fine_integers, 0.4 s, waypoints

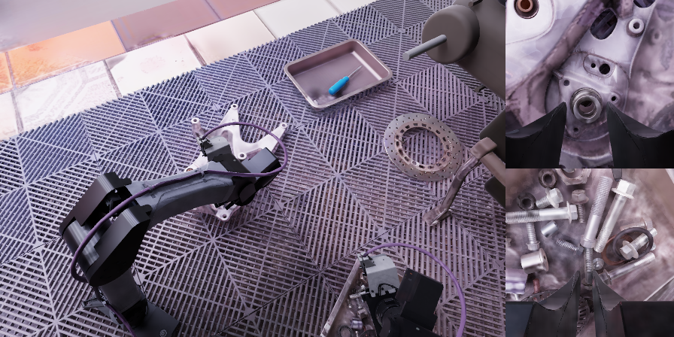R 275 -248 28, 40 5 -92, 64 -73 24, 11. L 345 224 59, 31 60 -74, 86 -50 -5, 40. Camera 76 -23 804, 43 25 -87, 50 -86 0
27515,-24825,2808,27604,11088,6029,1137,34510,22401,5915,-22753,-12823,-8387,3960

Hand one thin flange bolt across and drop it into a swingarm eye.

27606,-25255,2179,27433,11214,5768,1052,34485,22420,5917,-22728,-12803,-8466,3900
